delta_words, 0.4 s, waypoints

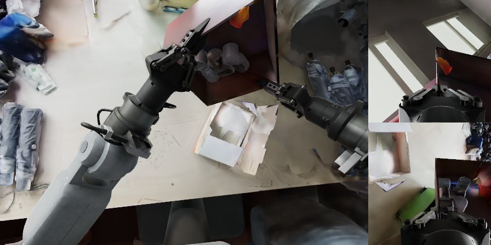R 166 508 109, -60 61 53, -56 -78 27, 4. L 35 364 174, 62 -22 75, 66 67 -35, 5. Camera 699, -1 100 3, 100 1 0

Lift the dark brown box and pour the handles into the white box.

R right 47 down 14 away 7 tipaway 9 cw 1 tipleft 1 close 4 L right 47 down 5 near 18 tipaway 9 close 5
